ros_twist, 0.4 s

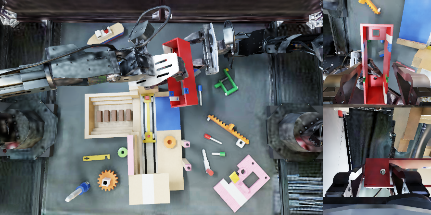R 238 -61 143, -15 98 14, -99 -14 -8, 46. L 147 -34 184, 16 -60 -79, -8 79 -61, 61. Camera 0 1 699, 12 0 -99, 1 -100 0

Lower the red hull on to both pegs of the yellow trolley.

right_twist: {linear: {x: 0.000, y: 0.000, z: 0.000}, angular: {x: 0.00, y: 0.00, z: 0.00}}
right_gripper: {position: 0.000}
left_twist: {linear: {x: 0.002, y: -0.012, z: -0.016}, angular: {x: 0.00, y: 0.00, z: 0.00}}
left_gripper: {position: 0.061}
